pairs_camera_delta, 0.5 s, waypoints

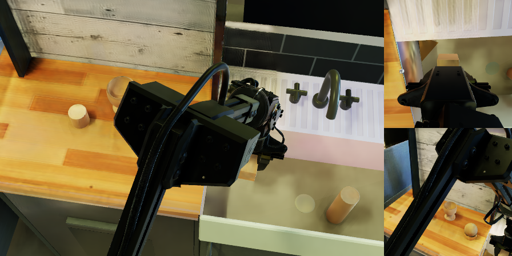R 91 49 756, 1 49 87, 98 18 -11, 29. Camera 764, 0 -50 -87

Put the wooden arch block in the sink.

position x=+12 y=+29 z=+39 rotation rx=-0.6 ry=-1.7 rz=-2.2 grip=-12
